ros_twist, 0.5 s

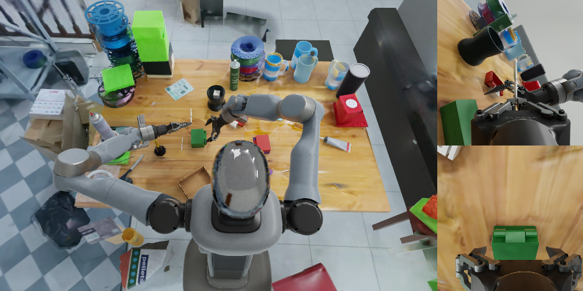R 520 132 67, -3 60 -80, -100 -5 0, 103. L 516 204 170, 42 -87 -24, -30 -39 87, 5. Camera -190 39 1229, 48 2 -88, 2 -100 -1

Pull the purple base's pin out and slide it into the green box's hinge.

right_twist: {linear: {x: 0.000, y: 0.001, z: -0.003}, angular: {x: 0.00, y: -0.01, z: -0.01}}
right_gripper: {position: 0.103}
left_twist: {linear: {x: 0.000, y: 0.000, z: 0.000}, angular: {x: 0.00, y: 0.00, z: 0.00}}
left_gripper: {position: 0.000}
